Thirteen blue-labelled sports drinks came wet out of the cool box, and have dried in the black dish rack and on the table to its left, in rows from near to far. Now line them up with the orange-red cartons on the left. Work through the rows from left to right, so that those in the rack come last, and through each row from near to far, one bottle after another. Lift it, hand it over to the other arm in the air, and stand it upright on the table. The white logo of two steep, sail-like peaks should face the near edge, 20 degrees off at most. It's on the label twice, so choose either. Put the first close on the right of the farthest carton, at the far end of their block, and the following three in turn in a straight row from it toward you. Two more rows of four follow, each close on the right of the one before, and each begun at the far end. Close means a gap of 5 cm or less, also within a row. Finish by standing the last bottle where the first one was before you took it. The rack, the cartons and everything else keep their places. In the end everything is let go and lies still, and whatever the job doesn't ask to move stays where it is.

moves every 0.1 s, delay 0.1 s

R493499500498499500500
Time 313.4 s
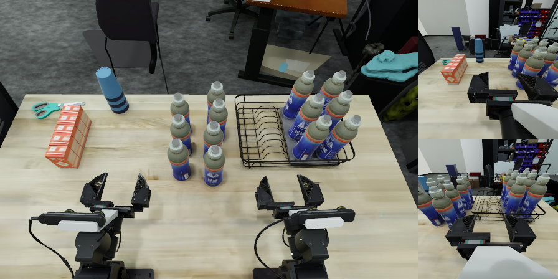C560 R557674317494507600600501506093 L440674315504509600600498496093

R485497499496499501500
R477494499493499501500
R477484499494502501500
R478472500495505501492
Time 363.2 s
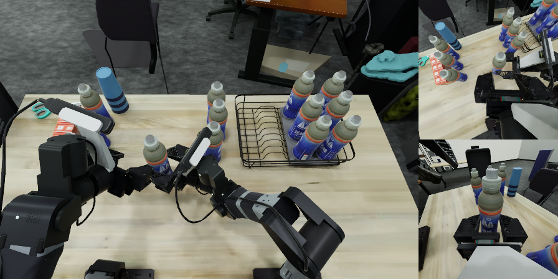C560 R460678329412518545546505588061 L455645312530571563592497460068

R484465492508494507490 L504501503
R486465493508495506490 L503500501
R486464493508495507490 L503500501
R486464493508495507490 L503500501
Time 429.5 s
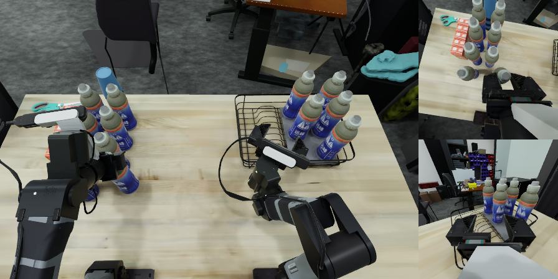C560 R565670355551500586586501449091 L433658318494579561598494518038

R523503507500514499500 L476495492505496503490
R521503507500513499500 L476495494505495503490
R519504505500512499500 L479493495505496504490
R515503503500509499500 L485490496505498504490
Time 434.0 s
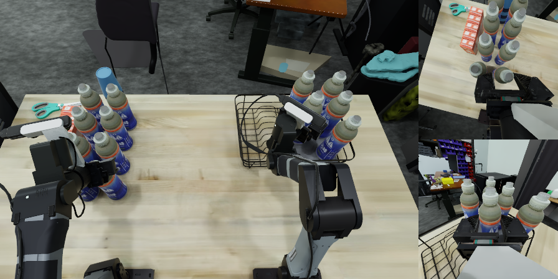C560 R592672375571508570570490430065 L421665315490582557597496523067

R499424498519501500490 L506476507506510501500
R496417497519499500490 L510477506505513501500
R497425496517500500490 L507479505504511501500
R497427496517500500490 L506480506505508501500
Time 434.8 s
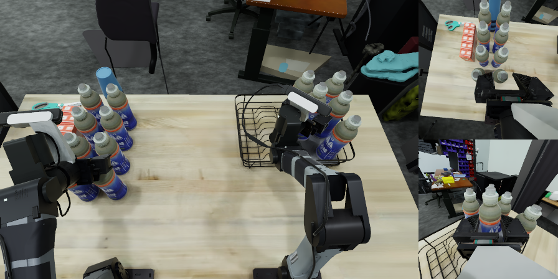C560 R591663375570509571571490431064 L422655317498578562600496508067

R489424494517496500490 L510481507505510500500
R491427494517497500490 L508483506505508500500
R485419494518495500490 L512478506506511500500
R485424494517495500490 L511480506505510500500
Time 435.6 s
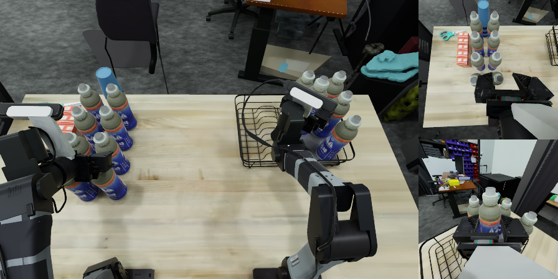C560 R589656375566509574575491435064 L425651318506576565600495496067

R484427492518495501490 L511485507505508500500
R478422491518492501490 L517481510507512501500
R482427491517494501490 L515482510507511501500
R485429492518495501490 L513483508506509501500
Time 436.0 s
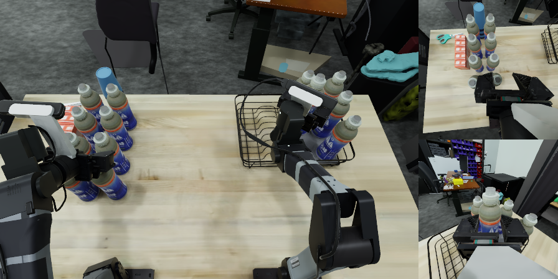C560 R585653375562510578579490439064 L427650319510575566599495491067

R478426491518491501490 L521483512507511500500
R481430490517493501490 L519483511507510500500
R484430490517494501490 L516485509506509500500
R476428489517491501490 L520484511507511500500
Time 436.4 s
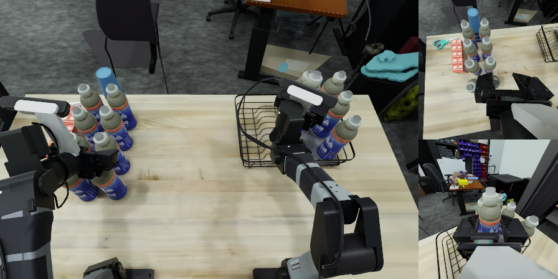C560 R581650375557510582582492444064 L430649321514573566599495485067

R467430488516487501490 L529484516508515500500
R470431488517488501490 L526484514508513500500
R464431488517486502490 L529485514507514499500
R461439487515484502490 L532485515508516498500
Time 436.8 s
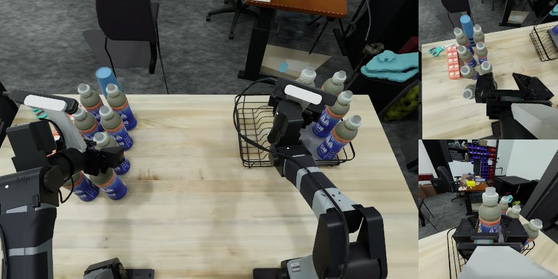C560 R573645375548509587588494452064 L434648325520571568597495477067

R455445486514482502490 L537485517509519498500
R451450485514480502490 L539485517509519498500
R450457484513479502490 L541485516508520498500
R451465483511480502490 L541486516508520497500
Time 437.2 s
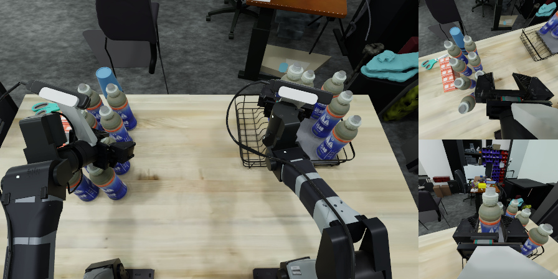C560 R561642374533508594594496467064 L443647330531567568593495463067

R452468484511480502490 L540484516509520497500
R452469483512480503490 L541482515509520496500
R453468483513480503490 L542481514509520496500
R455469482513481503490 L542481515509520496500
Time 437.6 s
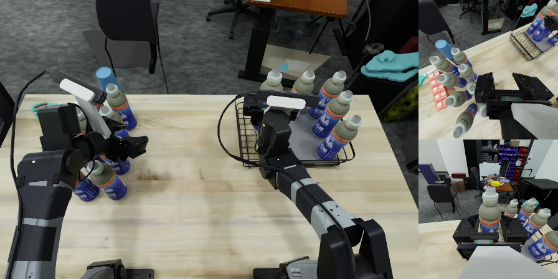C560 R547647373514510598599496486064 L452648336543563564586494449067

R456471482513481504490 L542481514509520496500
R457475483513482504490 L542481514509520495500
R458479485512483503490 L542481513509521495500
R459486487511483503490 L542481512509521494500
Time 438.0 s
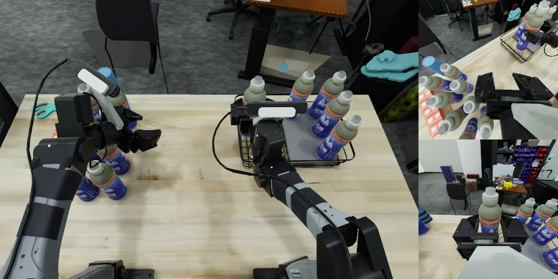C560 R535650370497508600600499503064 L461647342555559559576493435067

R460494489509484503490 L542480512509521494500
R462504490507484502490 L543480511509521494500
R462507490507484502490 L543480510509521494500
R463505490507484502490 L543482509509521494500
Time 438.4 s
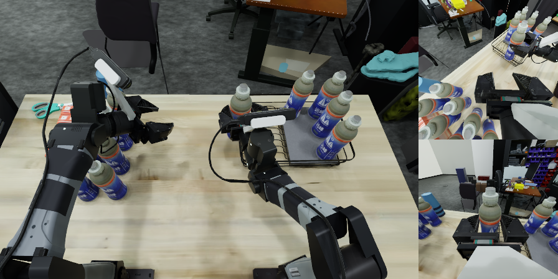C560 R525655369483504598599500517064 L471646347567553551564493424067

R461514489504484501490 L543483508508521493500
R461520489502484501490 L543484507508522493500
R464523488500485500490 L541486505508521493500
R476504490503490502490 L533486502508517494500
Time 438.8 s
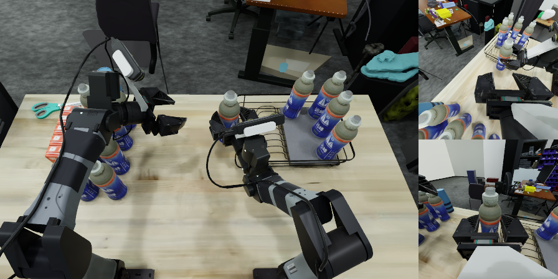C560 R515665368470505595595500530064 L481645352577548541550492414067

R485476492509494504490 L530486499507515494500
R490460494512496505490 L528485499507514495500
R492461494511497505490 L527486499507513495500
R492464494510497504490 L525489498506512495500
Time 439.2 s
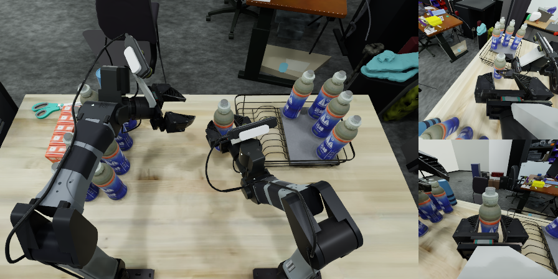C560 R512671367466508594594500535064 L487645354583544534541493409067

R493464494510498504490 L522490498505511496500
R494467494509498504490 L521489498505511496500
R496472495507499503490 L521489497505510496500
R499477497505499502490 L520490496505510496500
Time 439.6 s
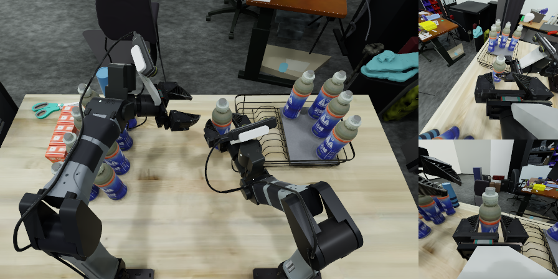C560 R510668366464503593593501536064 L491646356586542529535493407067

R501485498504500501490 L519491496504509496500
R501493500 L516489497505508497500
L514489497505507497500
R500502501 L512488497505506497500
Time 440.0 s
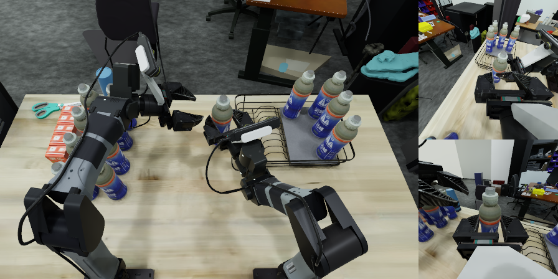C560 R510662366463498593593501537064 L493646356588541526531493405067

L512489496504506498500
L511489496504506498500
L511489496504505498500
L509493496503504498500
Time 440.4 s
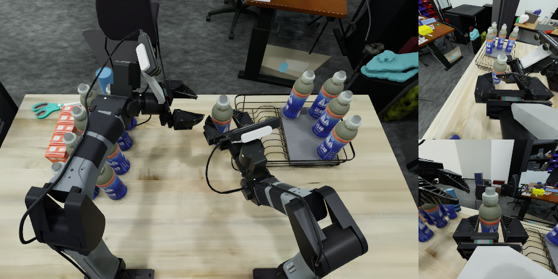C560 R510662366463498593593501537064 L495645356588540525529495405067

L505496497501503499500
L502497499
hold
hold
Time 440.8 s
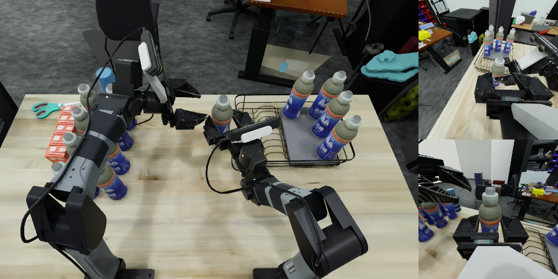C560 R510662366463498593593501537064 L496643355590538523526497404067

hold
hold
hold
hold
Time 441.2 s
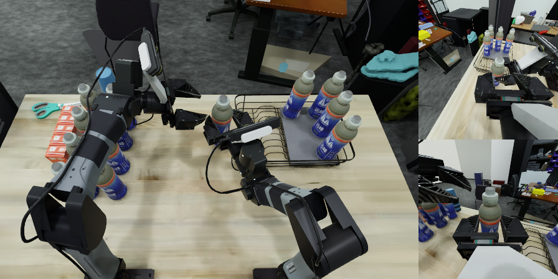C560 R510662366463498593593501537064 L496643355590538522526496403067

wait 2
L511504504
L523507507
L531509510499499500500
L532511511497497500500
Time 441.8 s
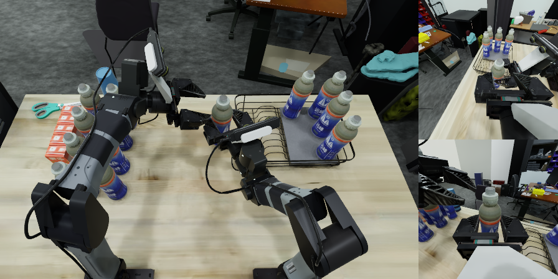C560 R510662366463498593593500537064 L501644356590537521523498403067

L527508513496495500500
L523506513496495500500
L518504512496495500500
L514503511497495500500
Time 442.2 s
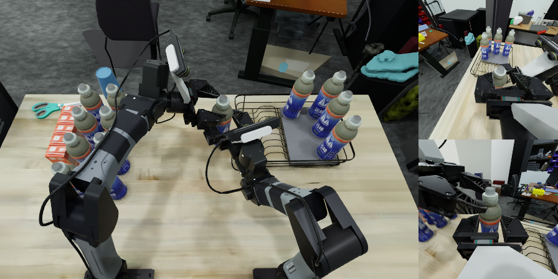C560 R510662366463498593593500537064 L512647358591537520523496403067

L507501509498495500500
L502500507499496500500
L499499507499496500496
L499499506500497500500
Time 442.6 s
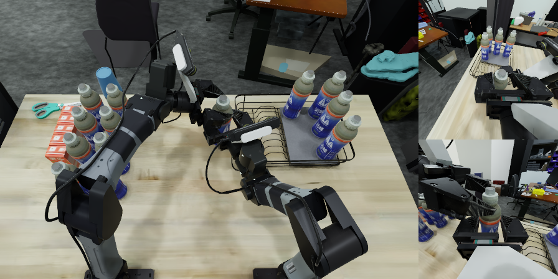C560 R510662366463498593593500537064 L515648359590538520524494403067

L499499506500497500492
L499499506500497500494
L500500505499498500460
L500500503499498500460
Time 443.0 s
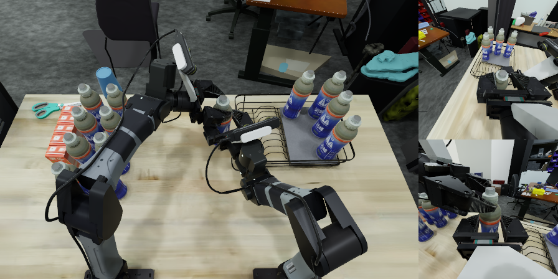C560 R510662366463499593593500537064 L514648360590538523527495404049

L501500497499501500461
L502500496499501500463
R501502500499500500529 L502499496499501499463
R501503500498500500529 L501499497499501499463
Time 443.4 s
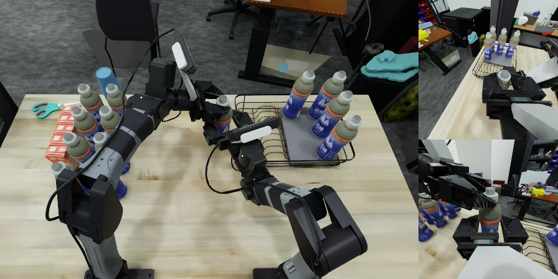C560 R510662366463498593593500537066 L514648361589538524528496404038

R505504491498500500523 L498498505499497499490
R510516480495500499500 L494490513502493498490
R520521473492502498500 L485484522505487498490
R529529470489503496500 L478483527506483498490
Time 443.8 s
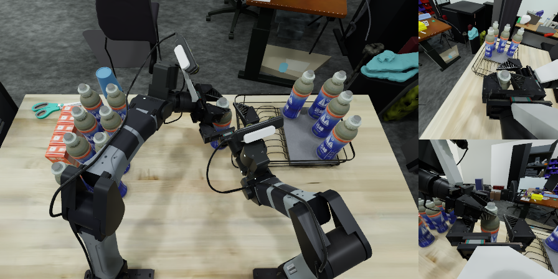C560 R511654364463491593593501537091 L514652363588540526532491406038

R537532479486505495500 L469485526504480498490
R544532489485506495500 L462483525504478498490
R547526497486507496500 L454478523506476498490
R547520500487507497500 L449471521508475499490
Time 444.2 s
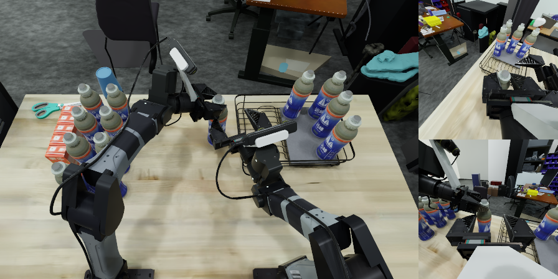C560 R521654360468498595595500532091 L510658370582542539547489413038

R543523502485506497493 L448460518510475498490
R541520505486505497493 L449451517513476498490
R540512506488505498488 L450449516513477497490
R539509506488505498491 L449451516513477498490
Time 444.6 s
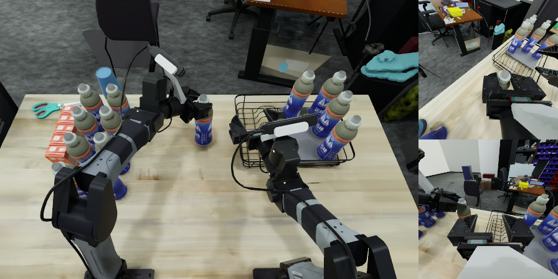C560 R536655362477509597597500523083 L498662375570545556566489426038

R539511505488504498487 L448456516512476498490
R539511505488504498491 L447458516512475499490
R539512504488505499500 L446458516511475499490
R538512504488505499500 L445456516512475499490
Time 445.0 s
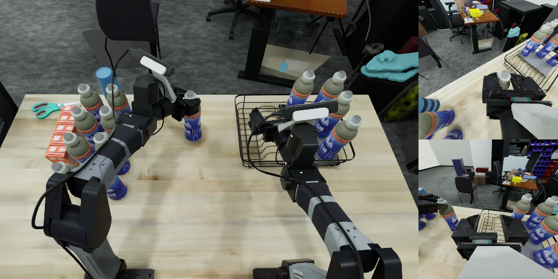C560 R549653366485517597599500516069 L487663380556545569580491441038

R539513505488505499500 L444453516513474499490
R540515506487505499500 L443452515514474499490
R540520507486505500500 L442453512513473499490
R540524507484505500500 L440455511513473500490
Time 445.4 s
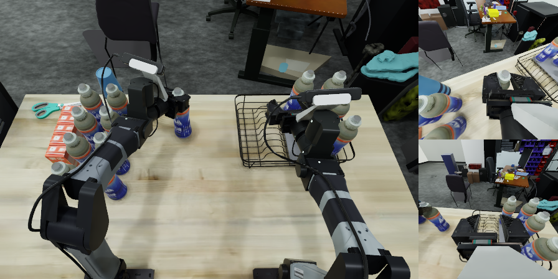C560 R562647368492522597600499508069 L476664384540545579591492458038

R540526508484505501500 L439455508513472500490
R540524508485505501500 L436456506513471500490
R538525512486505502500 L435459503513470500490
R535527514486504502500 L435461501513471501490
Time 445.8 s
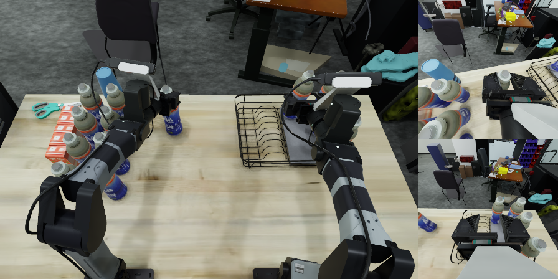C560 R575645372500530595600499500069 L466664387523544587597493477038

R524530510487502502500 L445461499512476502490
R517534511488501503500 L450465498511479502490
R512535513489501503500 L454467498510481502490
R511536514490501503500 L457470497510482502490
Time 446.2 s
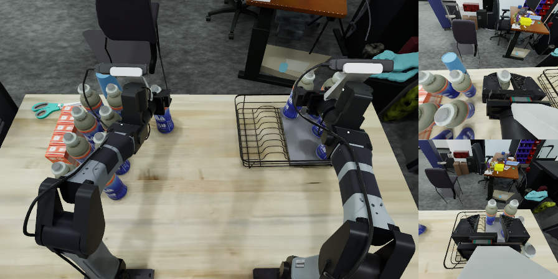C560 R582644378503534594600498497069 L457664388509542590600494493038

R511538511489501503500 L458471497509483502490
R509538508490501503500 L462474497508486502490
R508536507490501503500 L465476497507488503490
R507536506490501503500 L468478497507489503490
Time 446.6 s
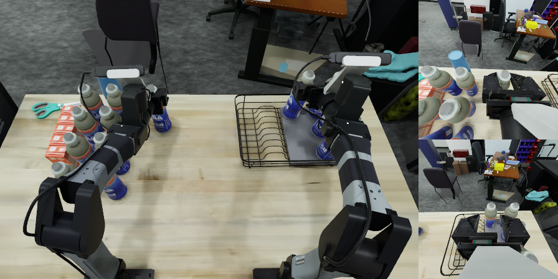C560 R584645383503535594600499497069 L454664388503540592600493500038

R507535506491501503500 L469480497506489503490
R506537505490501503500 L470482498506490503490
R505538505490501503500 L470484498505490503490
R505536502491501503500 L471484498505490504490
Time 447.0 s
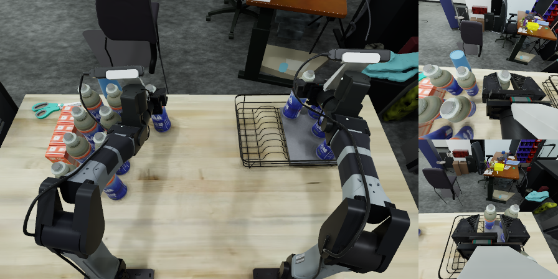C560 R584645386503535594600499497069 L453664388501539592600493502038

R505536499490501503500 L471484498505491504490
R504535498491501503500 L471484498505491504490
R504535498491501503500 L472484498505491504490
R504536498490501503500 L472484498505491504490
R504536498490501503500 L472484498505491504490
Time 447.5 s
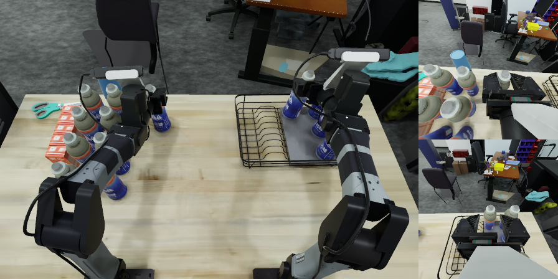C560 R585646387503535593600499497069 L453664388501539592600493502038

R504532498492501503500 L474484497504492504490
R503520498495501502500 L481484497503494503490
R503513496497501501500 L491484498503497502490
R502511496497501501500 L500484498503500501490
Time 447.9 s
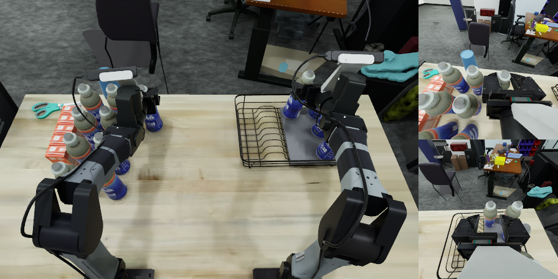C560 R585651387503540591600500497069 L445664388492538592599496510038

R502510496 L506485499504502499490
R501509497 L508486499503503499490
R500506498 L508489500503502498490
R500503499 L508492501502502498490
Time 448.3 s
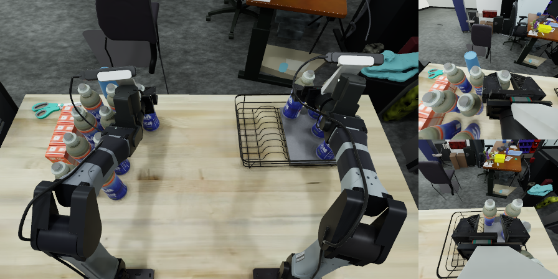C560 R585653386503542591600500496069 L444662387490537592599497512038

L506495502
L504497502
L504496502
L503497502
L502497502
L502497502
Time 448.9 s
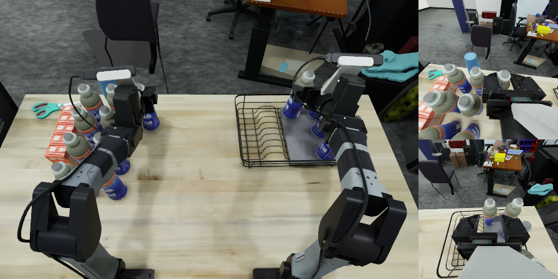C560 R585654386503543590600500496069 L444661387491537593599497511038

L502497502
L501497502
L501497502
L501497502
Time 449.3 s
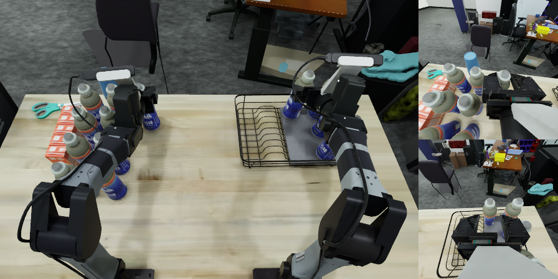C560 R585654386503543590600501496069 L444661387491537593599496511038

L501497502
L501497502
L501497502
L501497501
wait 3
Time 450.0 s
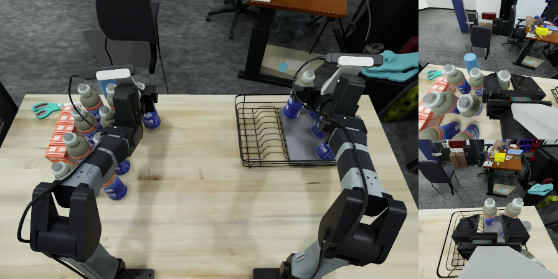C560 R585654386503543590600501496069 L445660388491536593599496511038

hold
R501502514 L500505501
R503504528 L500509502498500500490
R503503538 L500514502
R502494540 L500518502496500500490
R501484534505500499500 L500521502495500500490
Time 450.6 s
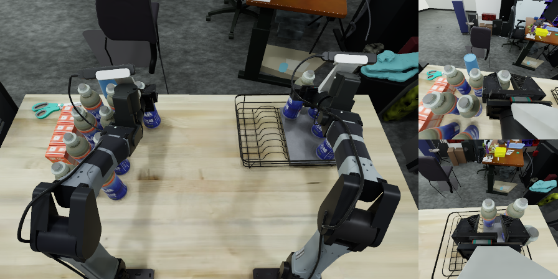C560 R587661392503547588600502496069 L445660388491535593599496511038

R498479529506499498500 L500522503495500500490
R495480520505499498500 L500522503495500501490
R494484514504499499500 L500522503495500501490
R494485510503499499494 L500522502495500501531
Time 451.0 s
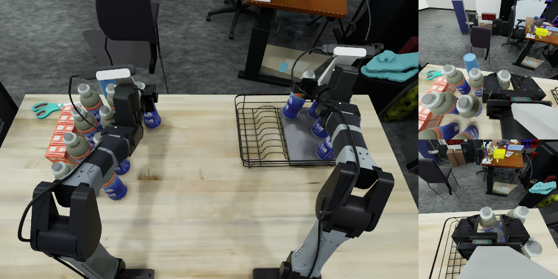C560 R588660399504546589600501495069 L445660388491535593599495511038

R494484509504499499494 L500522500495500501531
R494484509504499498492 L499523500495500501525
R495484509504499498495 L499543495489500502500
R496486508504499499460 L500548485487500502500
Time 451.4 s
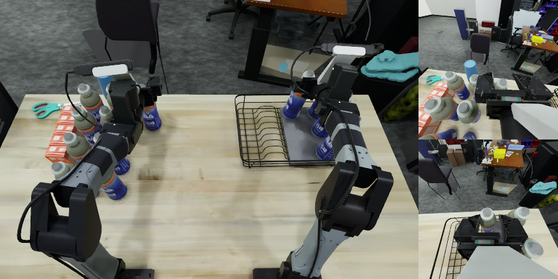C560 R588659400503545589600501495060 L445653390492528596599494511067

R497491505502499499460 L500546476487500502500
R499496503501500499461 L504544465487501502500
R500496503501500499463 L506547457486501502500
R499482500502498499463 L513552459486504503500
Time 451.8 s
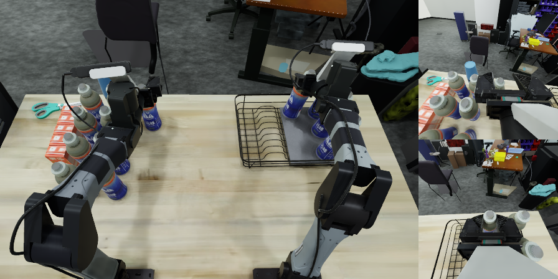C560 R587657401503544590600501496038 L447648385493525597599493509067

R498467498502497500463 L518557462486505504500
R498452496503495499490 L524561468486508505500
R498438495505494499490 L528561473487510505500
R498439498509495498490 L518562481487507506500
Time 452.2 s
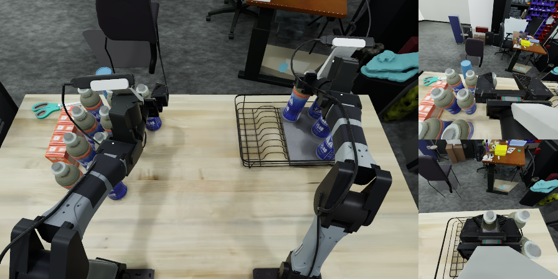C560 R586657400502551586600502497038 L455644375500522598600491502067

R497427498512494498490 L521561483487508506500
R497421496512493498490 L527561483488510507500
R492417492512492498490 L535560481489513507509
R494428494513493498490 L524562485487510508509
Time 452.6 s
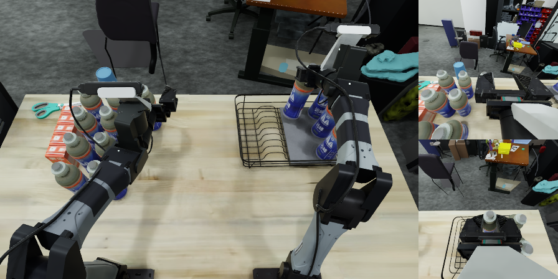C560 R585648400498552585600502500038 L463643372509517598599491493069

R491431490512493498490 L524563485487510508500
R480443485510492498490 L527562484489511508509
R470448482509491499490 L536561481490514508508
R463453478510491499490 L538561481490515509512
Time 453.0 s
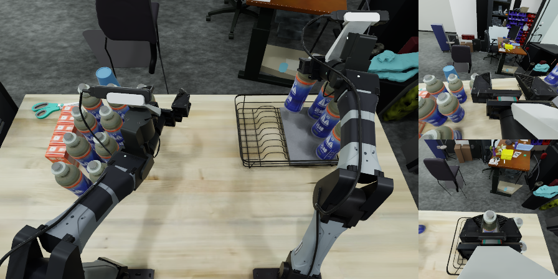C560 R583640399495551586600502504038 L473641369519511598598491482082

R452454474510491499490 L538561481490515509509
R447454469511491499490 L537561481490515509500
R449450467512492499490 L537561482490514509500
R455449467513493499490 L538562482490514509500
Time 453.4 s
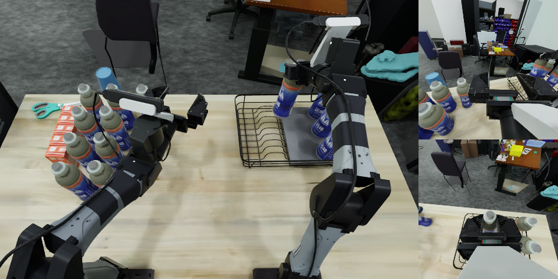C560 R569643395488553584599502513038 L485638364533505594594493467092

R473449472513497500490 L526566487488510509500
R488452479512499500490 L513572493486506510500
R499455483511501500490 L504575498485503511500
R502457484510501499490 L502574499485502511500
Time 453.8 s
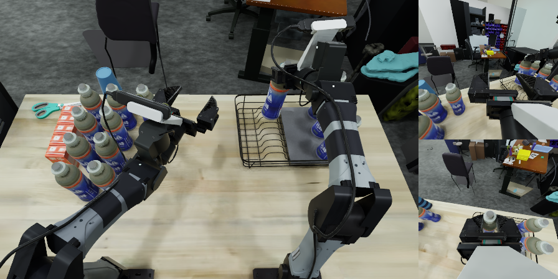C560 R560641391484551585598502518038 L493636361542500591591493458092

R501457484510500500490 L501574500484502511500
R500456484510500500490 L501575500484501511500
R486460480510498500490 L513565496488505510500
R472466477509496500490 L524545491493509506500
